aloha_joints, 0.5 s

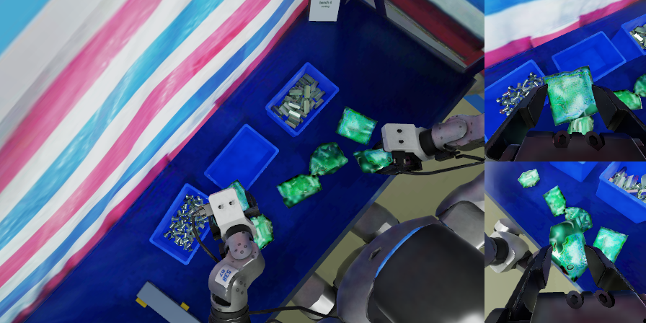R joints -1 -124 65 -41 67 -27 12, 117 -185 103, 30 52 -80, 69 -70 -19, 47. L joints -36 50 -18 -28 -102 66 54, 278 87 98, 56 -33 -76, -45 -89 6, 65. Camera 236 95 890, 10 -10 -99, -72 -70 0
[-0.628, 0.881, -0.312, -0.489, -1.774, 1.156, 0.941, 0.79, -0.023, -2.159, 1.132, -0.708, 1.175, -0.468, 0.205, 0.57]

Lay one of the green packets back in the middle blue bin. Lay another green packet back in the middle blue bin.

[-1.023, 0.558, -0.578, -0.059, -1.857, 1.175, 1.199, 0.29, -0.139, -2.148, 1.224, -0.717, 1.164, -0.428, 0.213, 0.04]
